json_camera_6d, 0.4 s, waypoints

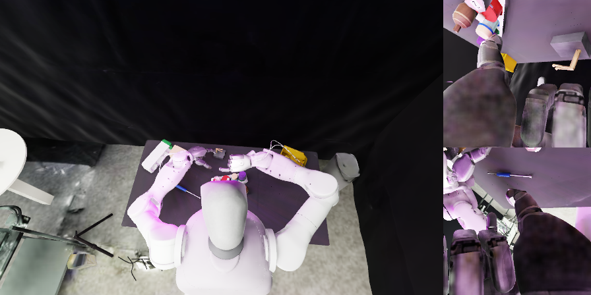R 18 113 1215, -61 15 78, 79 20 58, 34, tips -46 -74 199, -44 -117 199, -25 -78 97, -4 -80 91, 14 -84 82. L -66 81 1391, 55 49 68, 24 -87 43, 86, tips -55 55 195, -57 158 194, -22 83 95, -3 85 90, 15 90 78. Camera 1357, -1 -50 -87
{"right": {"position": [0.018, 0.113, 1.215], "rotation": [0.070, -0.970, 0.235, 0.792, 0.197, 0.578], "gripper": 0.034, "thumb": [-0.046, -0.074, 0.199], "index": [-0.044, -0.117, 0.199], "middle": [-0.025, -0.078, 0.097], "ring": [-0.004, -0.080, 0.091], "little": [0.014, -0.084, 0.082]}, "left": {"position": [-0.066, 0.081, 1.391], "rotation": [-0.802, 0.076, 0.592, 0.238, -0.869, 0.434], "gripper": 0.086, "thumb": [-0.055, 0.055, 0.195], "index": [-0.057, 0.158, 0.194], "middle": [-0.022, 0.083, 0.095], "ring": [-0.003, 0.085, 0.090], "little": [0.015, 0.090, 0.078]}}

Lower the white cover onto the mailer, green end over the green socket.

{"right": {"position": [0.018, 0.113, 1.214], "rotation": [0.071, -0.970, 0.235, 0.791, 0.198, 0.579], "gripper": 0.036, "thumb": [-0.045, -0.075, 0.199], "index": [-0.044, -0.117, 0.199], "middle": [-0.025, -0.078, 0.097], "ring": [-0.004, -0.080, 0.091], "little": [0.014, -0.085, 0.082]}, "left": {"position": [-0.197, -0.008, 1.417], "rotation": [-0.830, 0.434, 0.349, -0.290, -0.872, 0.394], "gripper": 0.090, "thumb": [-0.055, 0.055, 0.195], "index": [-0.057, 0.158, 0.194], "middle": [-0.022, 0.083, 0.095], "ring": [-0.003, 0.085, 0.090], "little": [0.015, 0.090, 0.078]}}
